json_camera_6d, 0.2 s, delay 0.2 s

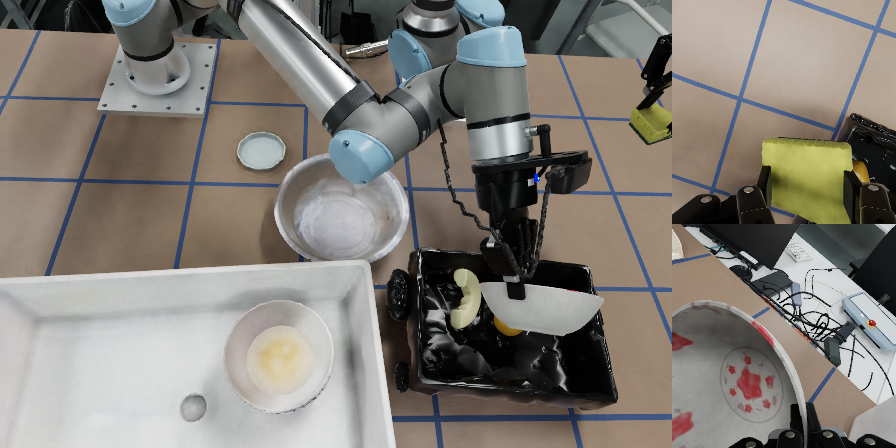R 241 87 575, 18 97 17, -68 24 -69, 6. L 458 -150 618, -6 49 87, 36 82 -44, 47. Camera 798, 6 -50 -86
{"right": {"position": [0.241, 0.087, 0.575], "rotation": [0.709, -0.007, -0.705, -0.682, 0.244, -0.689], "gripper": 0.006}, "left": {"position": [0.458, -0.150, 0.618], "rotation": [0.931, -0.282, 0.230, 0.358, 0.822, -0.442], "gripper": 0.047}}

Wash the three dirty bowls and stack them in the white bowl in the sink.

{"right": {"position": [0.254, 0.074, 0.570], "rotation": [0.848, -0.262, -0.461, -0.467, 0.043, -0.883], "gripper": 0.000}, "left": {"position": [0.458, -0.150, 0.618], "rotation": [0.932, -0.281, 0.230, 0.358, 0.822, -0.443], "gripper": 0.007}}
